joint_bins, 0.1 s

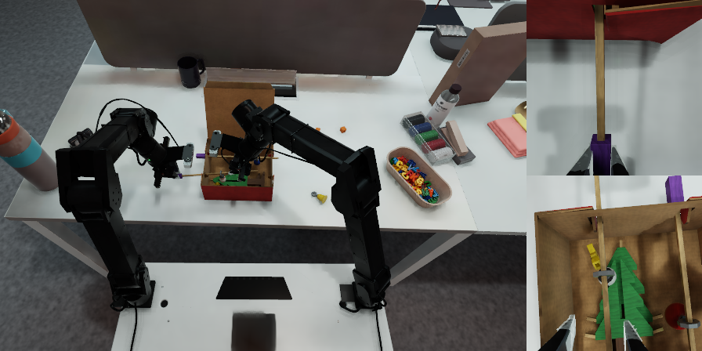R joints 42 121 107 -55 -19 -40, 330 68 116, 2 48 -88, 100 -9 -3, 32. L joints 1 104 77 -62 21 92, 334 243 65, 1 -35 -94, -100 0 -1, 11. Camera -182 -1 871, 54 -2 -84, 0 -100 3

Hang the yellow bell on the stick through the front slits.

126 126 128 121 131 130 97 128 128 128 128 128 128 0
